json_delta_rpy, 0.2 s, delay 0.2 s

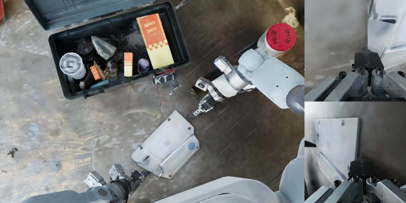R 265 -171 7, -26 76 -59, 38 -48 -79, 0. L 132 34 9, 9 -55 -83, 53 -68 50, 0. Camera 156 9 1358, 15 -5 -99, -34 -94 0

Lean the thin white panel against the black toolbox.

{"right": {"position": {"x": -3.7, "y": 5.0, "z": 2.0}, "rotation": {"roll": -0.1, "pitch": -0.1, "yaw": -0.2}}, "left": {"position": {"x": 4.0, "y": -5.2, "z": 0.8}, "rotation": {"roll": 0.3, "pitch": 0.0, "yaw": 0.1}}}
